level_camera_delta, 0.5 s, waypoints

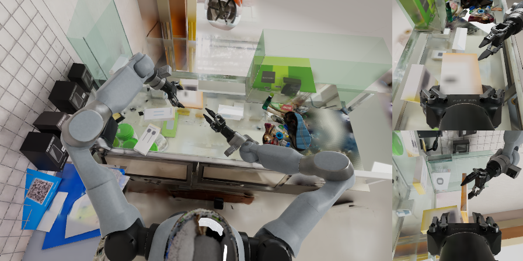R 62 882 537, -70 -9 71, 15 -99 3, 54. L -47 857 599, 56 83 7, 1 7 -100, 90. Camera 1038, 1 90 44, 100 -1 0

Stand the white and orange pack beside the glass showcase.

R547517535443515482502 L431519547542543536459
